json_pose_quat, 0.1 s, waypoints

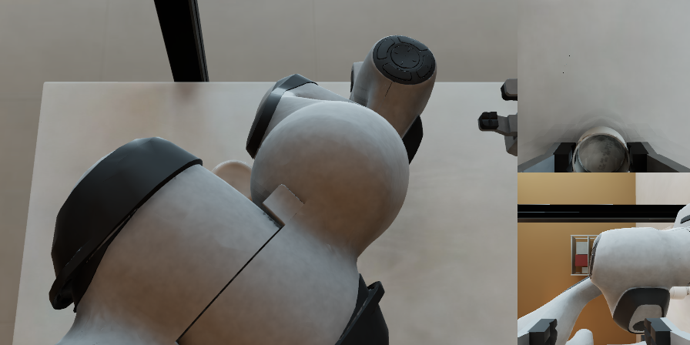R 457 -244 286, -1 100 -1, 0 -1 -100, 62. L 508 -141 16, 0 0 -100, 100 0 0, 37. Camera 143 14 915, 35 0 -94, 0 -100 0
{"right": {"position": [0.457, -0.244, 0.286], "rotation": [0.705, -0.709, -0.003, 0.001], "gripper": 0.062}, "left": {"position": [0.508, -0.141, 0.016], "rotation": [0.001, -0.707, -0.707, 0.000], "gripper": 0.037}}

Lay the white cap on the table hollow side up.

{"right": {"position": [0.456, -0.244, 0.286], "rotation": [0.706, -0.708, -0.002, 0.001]}, "left": {"position": [0.506, -0.142, 0.018], "rotation": [0.001, -0.706, -0.708, 0.001], "gripper": 0.044}}
